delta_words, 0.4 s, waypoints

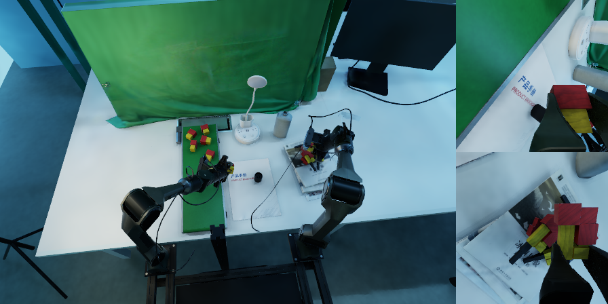R 373 902 571, -9 93 34, 36 -29 89, 31. L -15 939 499, 45 67 59, 30 -74 61, 37. Camera 1040, -1 85 53, 100 2 0

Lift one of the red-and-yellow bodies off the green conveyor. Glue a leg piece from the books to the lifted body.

R left 100 up 16 away 11 tipaway 11 ccw 37 tipright 24 close 31 L right 43 down 21 near 100 tipnear 37 ccw 5 tipright 16 close 37
